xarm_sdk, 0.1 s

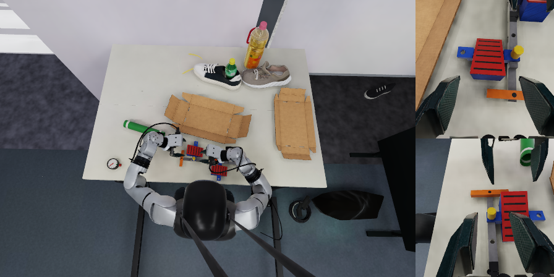R 239 30 87, 2 88 -47, 100 -3 -2, 33. L 282 118 65, 2 -72 -70, -100 -2 -1, 66. Camera 14 4 1000, 33 0 -95, 6 -100 2
right.set_servo_cartesian([239.5, 29.8, 87.1, -177.6, -61.7, 85.9])
right.set_gripper_position(344)
left.set_servo_cartesian([281.9, 117.6, 64.9, -179.3, -45.7, -89.2])
left.set_gripper_position(688)

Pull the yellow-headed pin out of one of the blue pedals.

right.set_servo_cartesian([240.0, 38.3, 79.0, -178.8, -61.8, 87.2])
right.set_gripper_position(330)
left.set_servo_cartesian([285.5, 113.8, 70.0, -179.4, -46.2, -90.4])
left.set_gripper_position(683)
